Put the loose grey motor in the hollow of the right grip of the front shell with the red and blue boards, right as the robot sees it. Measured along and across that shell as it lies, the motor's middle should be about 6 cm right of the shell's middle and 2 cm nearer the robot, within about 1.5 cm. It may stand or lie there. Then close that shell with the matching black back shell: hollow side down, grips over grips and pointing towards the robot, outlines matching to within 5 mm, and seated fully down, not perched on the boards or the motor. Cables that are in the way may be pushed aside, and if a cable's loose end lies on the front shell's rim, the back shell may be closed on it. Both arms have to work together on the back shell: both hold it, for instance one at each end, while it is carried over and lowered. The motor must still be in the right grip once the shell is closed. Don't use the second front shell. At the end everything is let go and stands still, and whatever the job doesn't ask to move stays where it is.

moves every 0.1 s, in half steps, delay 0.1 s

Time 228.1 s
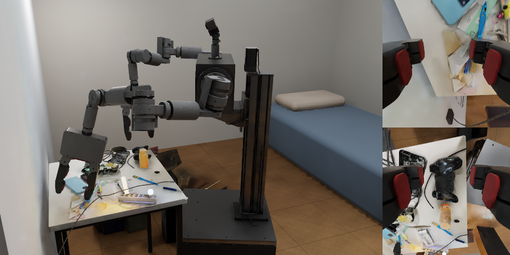C520 R425690731507599491597496524106e457591796 L371707603472596498596528500106e457589567 E500524

L512500503
L510498504
L510500504
L510500504
L508500502
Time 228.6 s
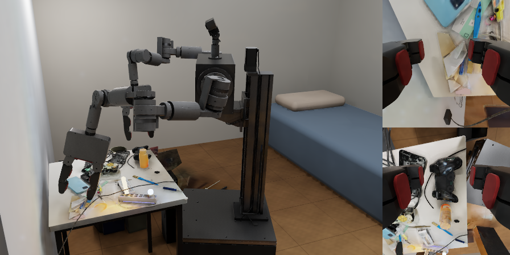C520 R425690731507599491597496524106e457591796 L374707604472596498596528500106e458589566 E500524

L502496500
L498492498
L496478498
L496466498
L496448500
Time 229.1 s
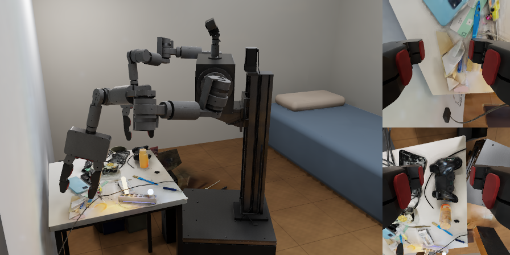C520 R425690731507599491597496524106e457591796 L374703604473596498596527500106e459588565 E500524

L498434500
L500458502
L500488500
hold
hold
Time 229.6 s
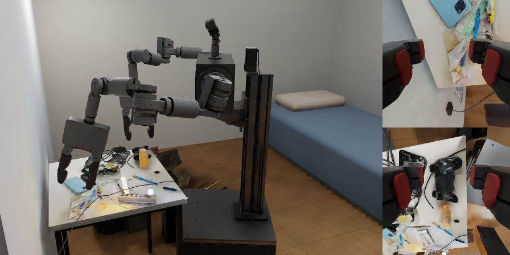C520 R425690731507599491597496524106e457591796 L374694604472596498596528500106e459584566 E500524

hold
hold
hold
hold
hold
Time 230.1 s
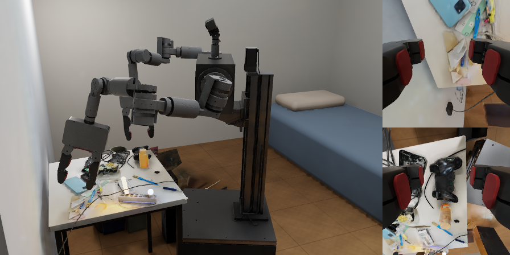C520 R425690731507599491597496524106e457591796 L374694604472596498596528500106e459584566 E500524

hold
hold
hold
hold
hold
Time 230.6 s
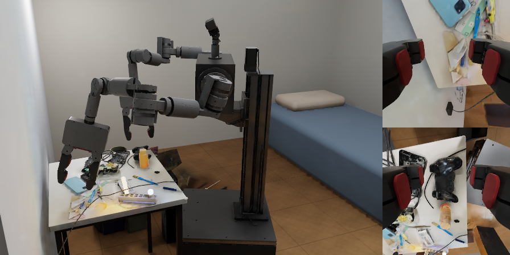C520 R425690731507599491597496524106e457591796 L374694604472596498596528500106e459584566 E500524

done
